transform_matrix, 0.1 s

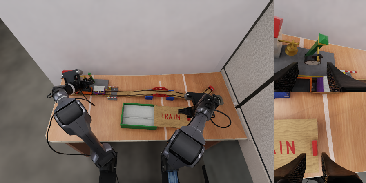R 197 -277 110, 17 -1 -98, -9 -100 -1, 24. L 414 296 105, 70 -32 -64, -6 -92 39, 44. Camera -130 13 921, 50 -1 -86, -2 -100 0
right matrix: 0.980 -0.091 0.175 0.197 -0.091 -0.996 -0.008 -0.277 0.175 -0.008 -0.985 0.110; gripper: 0.024
left matrix: 0.713 -0.056 0.698 0.414 0.239 -0.917 -0.318 0.296 0.659 0.394 -0.641 0.105; gripper: 0.044

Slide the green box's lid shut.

right matrix: 0.981 -0.092 0.173 0.198 -0.092 -0.996 -0.006 -0.276 0.173 -0.010 -0.985 0.108
left matrix: 0.713 -0.053 0.699 0.413 0.242 -0.917 -0.316 0.296 0.658 0.394 -0.642 0.105; gripper: 0.045
